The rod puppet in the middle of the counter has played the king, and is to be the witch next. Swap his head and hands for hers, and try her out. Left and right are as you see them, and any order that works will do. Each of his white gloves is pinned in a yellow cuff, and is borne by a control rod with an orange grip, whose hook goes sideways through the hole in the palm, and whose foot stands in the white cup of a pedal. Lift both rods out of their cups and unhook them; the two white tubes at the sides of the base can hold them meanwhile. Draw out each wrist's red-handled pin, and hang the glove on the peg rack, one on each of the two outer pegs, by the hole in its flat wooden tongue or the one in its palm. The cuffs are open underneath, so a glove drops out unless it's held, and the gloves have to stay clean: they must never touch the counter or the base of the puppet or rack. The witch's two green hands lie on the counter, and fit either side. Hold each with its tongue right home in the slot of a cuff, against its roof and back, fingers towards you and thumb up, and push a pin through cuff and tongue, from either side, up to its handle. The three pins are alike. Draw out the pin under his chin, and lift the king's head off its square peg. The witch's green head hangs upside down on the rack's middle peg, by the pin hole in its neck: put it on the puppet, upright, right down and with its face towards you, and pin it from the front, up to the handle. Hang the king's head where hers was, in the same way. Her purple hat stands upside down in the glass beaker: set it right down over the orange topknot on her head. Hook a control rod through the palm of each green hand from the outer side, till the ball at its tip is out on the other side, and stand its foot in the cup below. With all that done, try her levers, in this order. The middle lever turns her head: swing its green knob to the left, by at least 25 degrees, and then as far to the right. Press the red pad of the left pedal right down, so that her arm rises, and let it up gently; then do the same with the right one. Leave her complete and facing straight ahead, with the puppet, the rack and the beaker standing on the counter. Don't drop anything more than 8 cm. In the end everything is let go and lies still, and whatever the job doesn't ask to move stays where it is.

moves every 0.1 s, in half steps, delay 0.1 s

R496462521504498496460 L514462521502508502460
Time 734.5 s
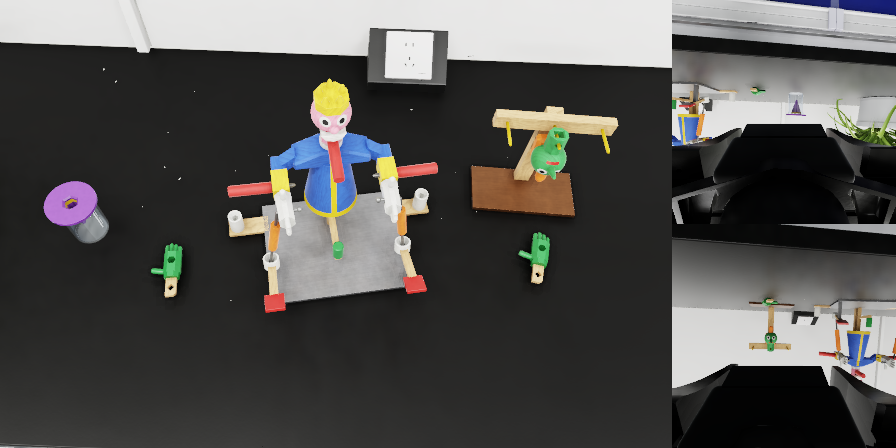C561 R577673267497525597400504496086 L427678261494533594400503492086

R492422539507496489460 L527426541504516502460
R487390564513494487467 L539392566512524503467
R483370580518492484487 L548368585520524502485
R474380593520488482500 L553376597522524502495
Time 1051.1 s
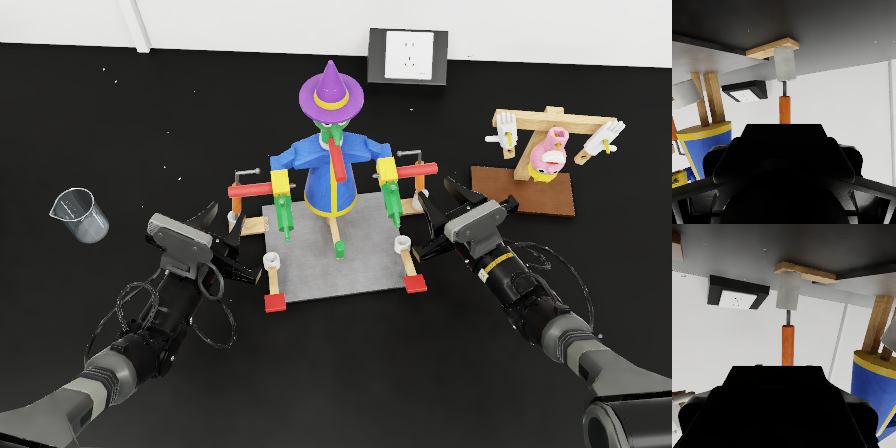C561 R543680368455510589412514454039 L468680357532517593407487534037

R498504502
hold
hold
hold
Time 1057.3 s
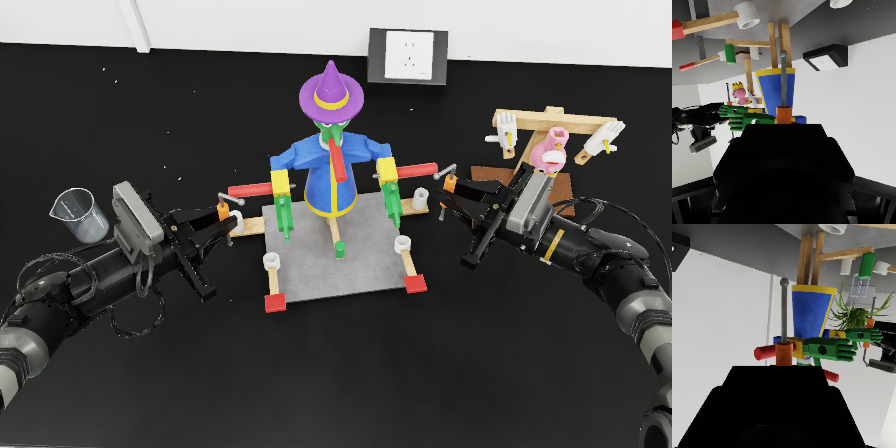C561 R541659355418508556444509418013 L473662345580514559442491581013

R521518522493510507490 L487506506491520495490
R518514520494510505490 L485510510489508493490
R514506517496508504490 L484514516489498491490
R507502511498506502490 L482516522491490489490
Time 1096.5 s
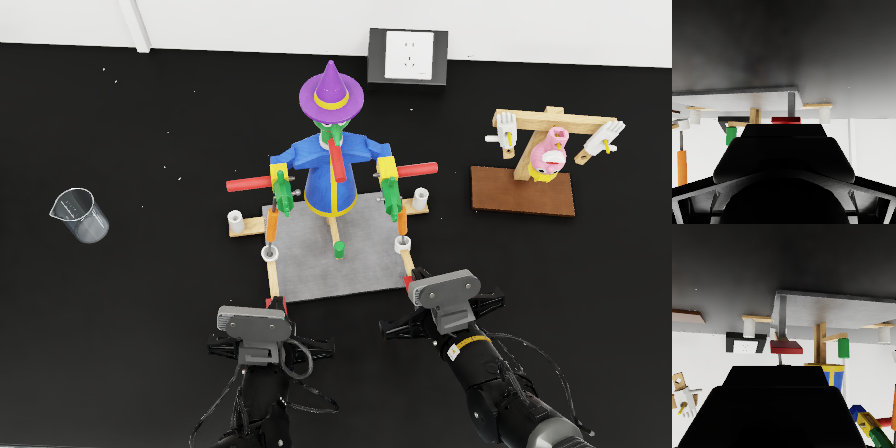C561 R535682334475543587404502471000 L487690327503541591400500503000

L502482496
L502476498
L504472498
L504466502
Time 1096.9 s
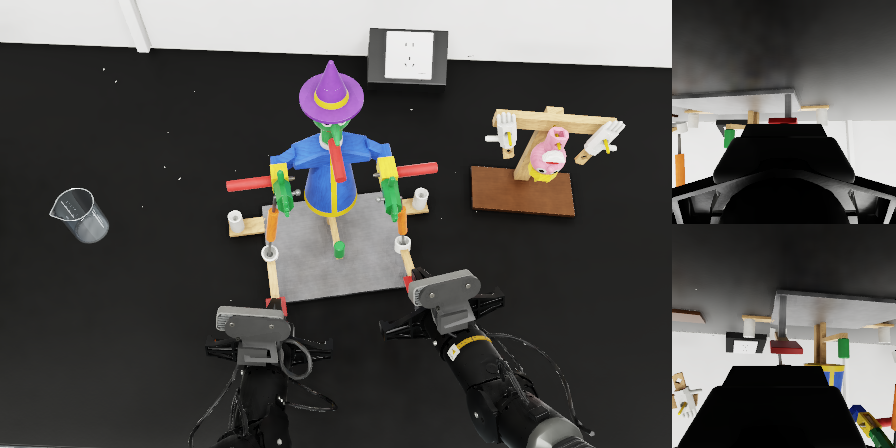C561 R535682334475543587404502471000 L486691326502543590400499502000

L504460504
L507456505506502497500
L507450507508502497500
L509442509510502495500
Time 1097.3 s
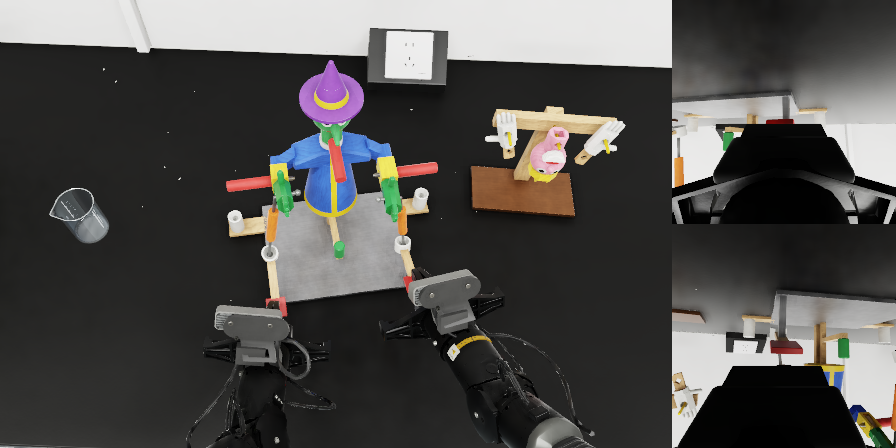C561 R535682334475543587404502471000 L485691325501546589400498502000

L509434509510502495500
L511426511511502495500
L511418513513502494500
L514420515515502494500
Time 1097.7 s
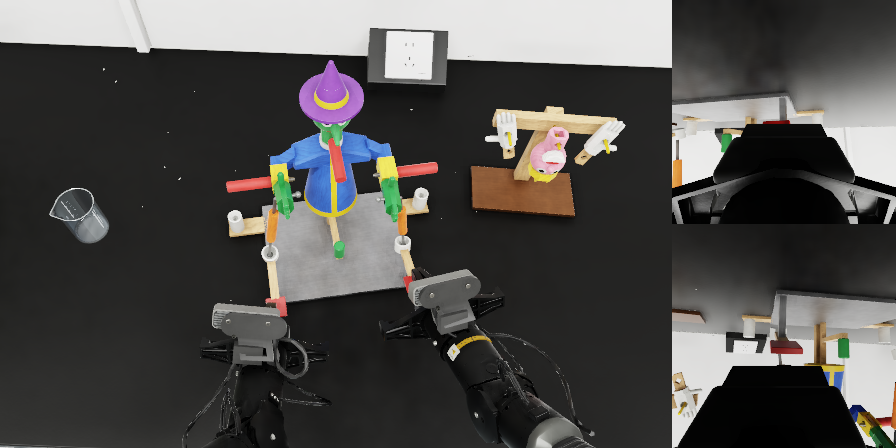C561 R535682334475543587404502471000 L484690324500549587400497502000

L516426516517502492500
L518432516517502492500
L518434516517502492500
L518434516517502492500
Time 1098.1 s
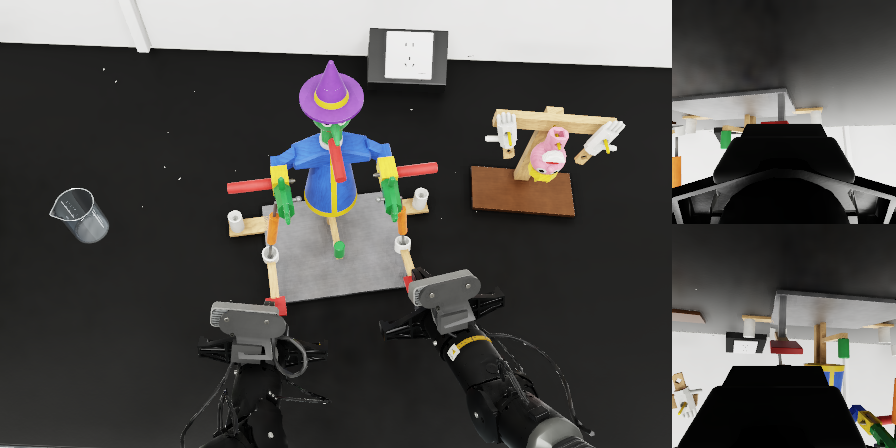C561 R535682334475543587404502471000 L484689324500549587400497502000

L516434516517502492500
L514442515513502494500
L507462509510502497500
L504480504506500499500
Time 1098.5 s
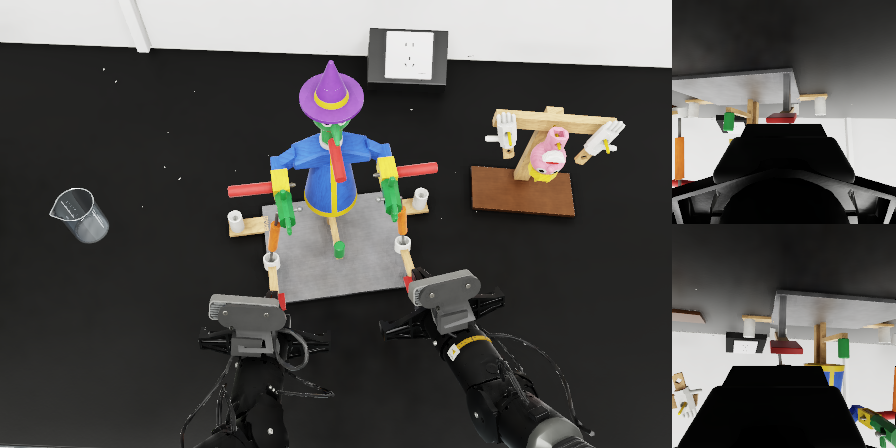C561 R535682334475543587404502471000 L486683326502545589400500502000

L500490502
L500494502
L502496500
hold
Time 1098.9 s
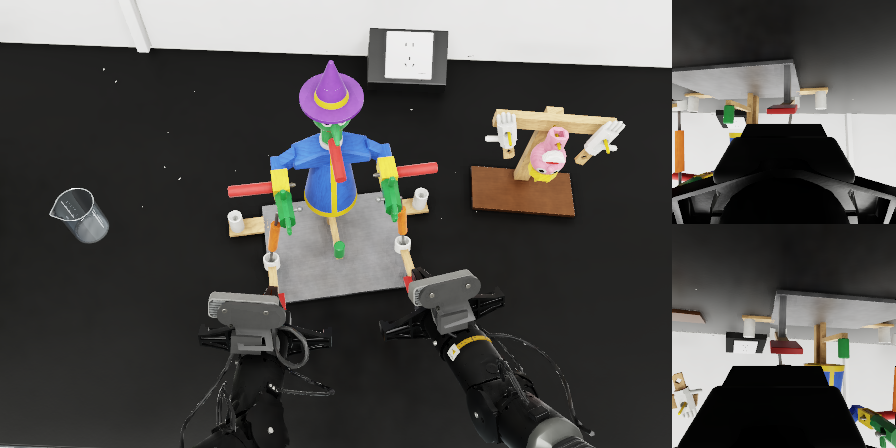C561 R535682334475543587404502471000 L486681327502543590400500502000

R500506500
R500512500
R500516500
R500518500
R496520500
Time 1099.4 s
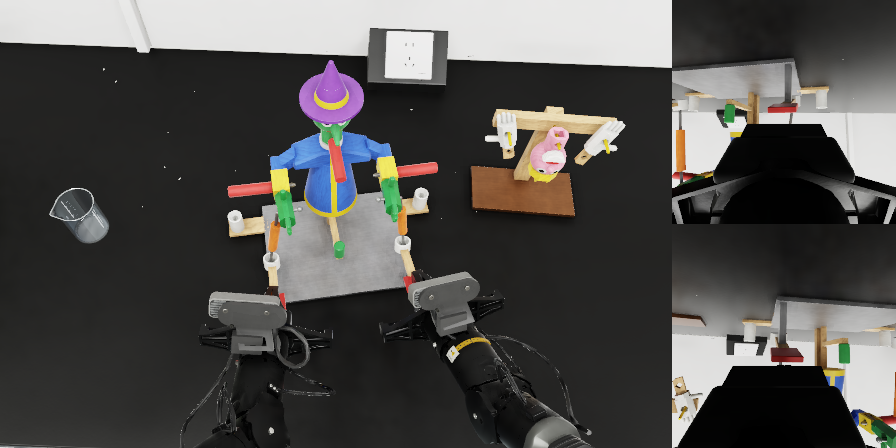C561 R535685334476544587404502472000 L486681326502543590400500502000

R494522499
R494516497
R493518495
R493520495
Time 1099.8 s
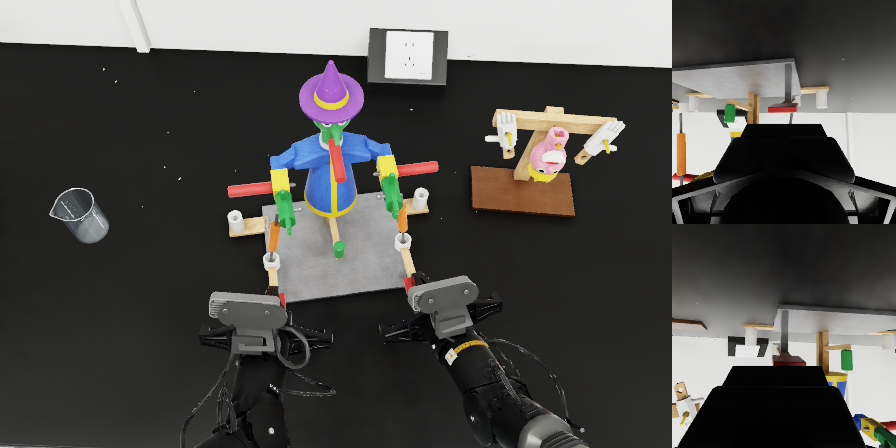C561 R536687334476543587404502472000 L486681326502543590400500502000

R494520497
R491524495
R491526495
R491526495
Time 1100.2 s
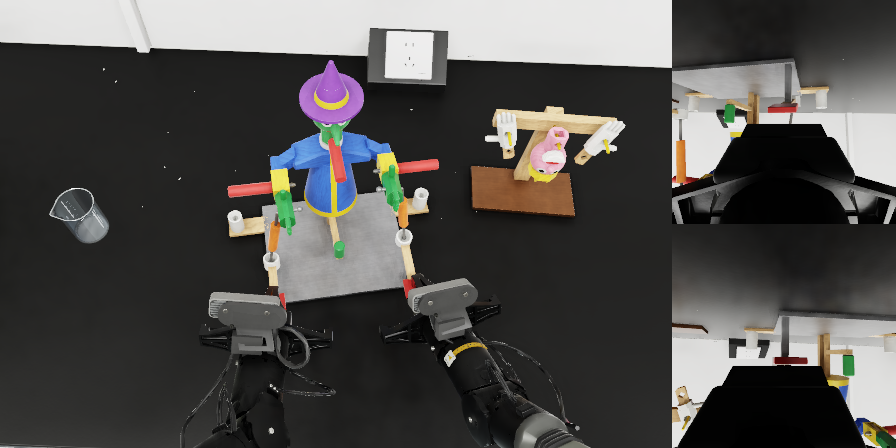C561 R536689335476542588404502473000 L486681326502543590400500502000

R491518495
R491512493
R491512493496496498500
R491512493496496498500
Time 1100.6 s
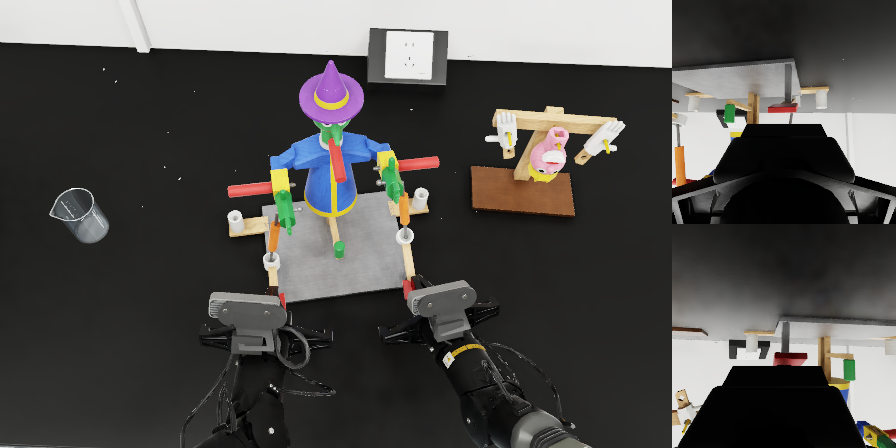C561 R536690335477542588404502473000 L486681326502543590400500502000

R491512493496496498500
R491512493496496496500
R493510493496496496500
R493510495
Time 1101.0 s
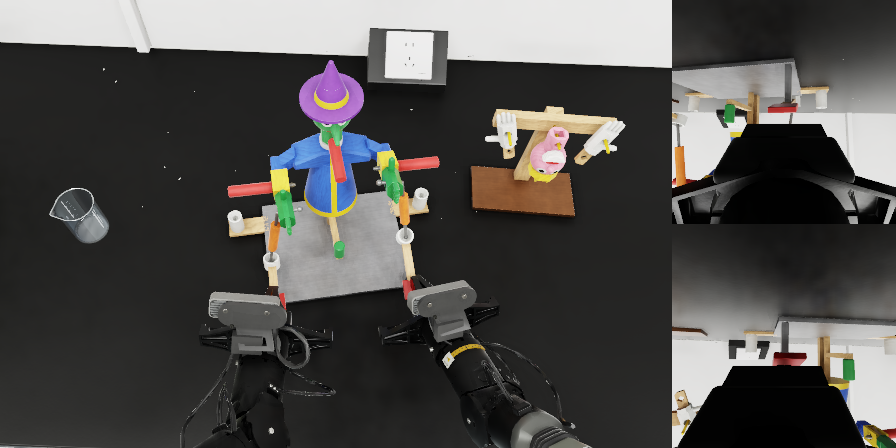C561 R536690335476542588404502473000 L486681326502543590400500502000

R495510494
R498510496
R500510496
R500508496
R500508498
R500508498
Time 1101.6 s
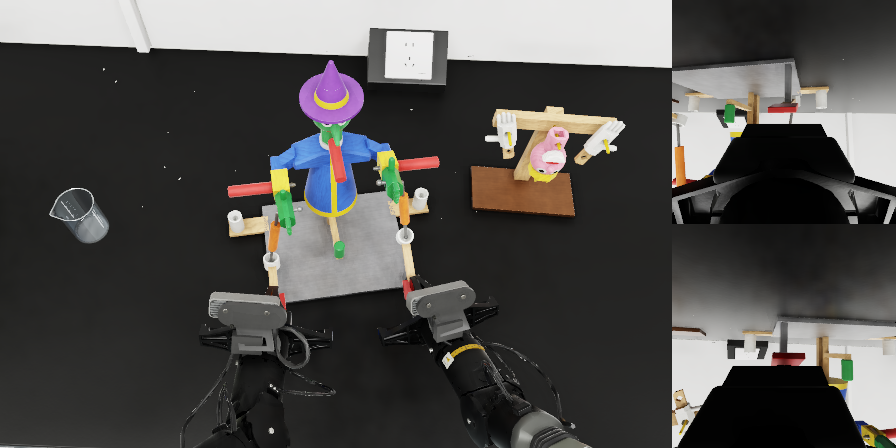C561 R535690335476542588404502472000 L486681326502543590400500502000

R500508498
R500506498
R500506498
R500506498
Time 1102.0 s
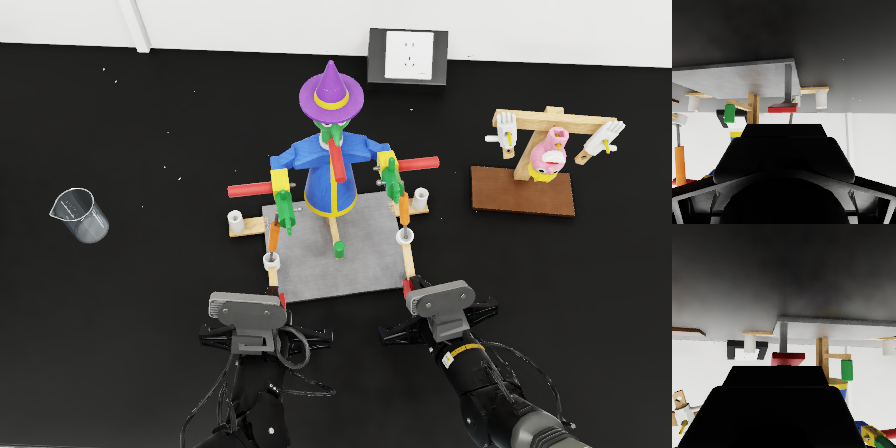C561 R535690335476542587404502472000 L486681326502543590400500502000

R500506498
R500506498
R500506498
R500506498
R500506498
R502500498
R502494498
R502490498
R502484498
R502480500
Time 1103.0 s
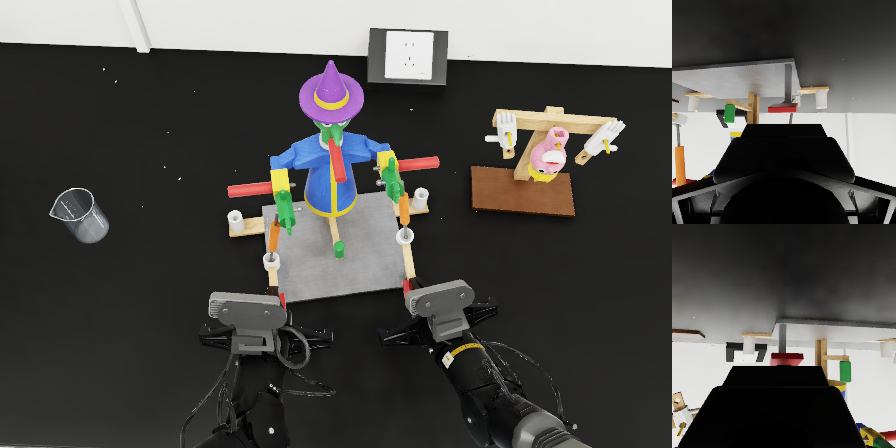C561 R535690334475544586404502472000 L486681326502543590400500502000

R502474502
R502468504506502501500
R503462506508502503500
R503456510510502503500
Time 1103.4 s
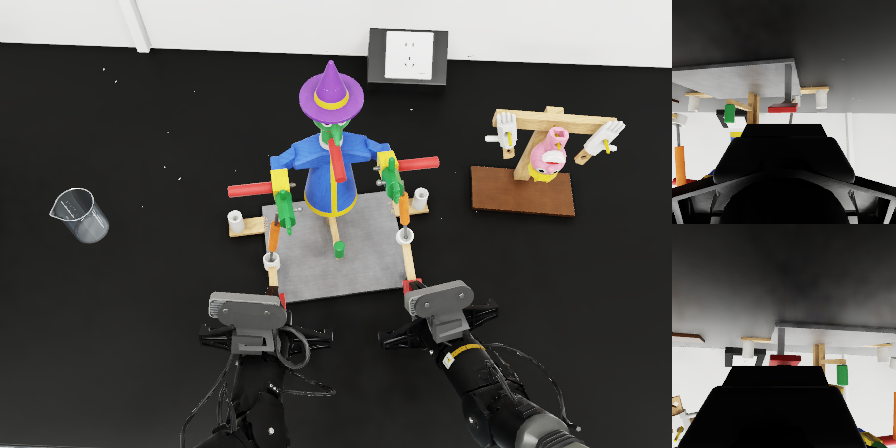C561 R535691333475548584404503471000 L486681326502543590400500502000

R506450513511504505500
R504442516513504505500
R502432516515504506500
R502424518517504508500
